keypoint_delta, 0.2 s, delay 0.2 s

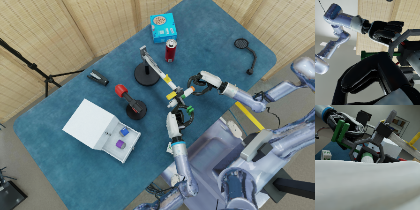R 154 757 306, -81 6 -58, -56 -37 74, 25, tips -22 94 112, -42 114 138, -31 76 72, -48 78 65, -63 79 55. L 142 725 202, 75 -25 61, -61 11 79, 20, tips 9 96 111, 30 112 138, 29 79 84, 44 75 72, 59 76 62. Camera 920, 0 96 30, 100 0 0

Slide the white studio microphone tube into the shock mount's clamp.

R487501489486489518514508481t500500501i500500500 L500500500512497484488502516t500500500i500499500m500500500
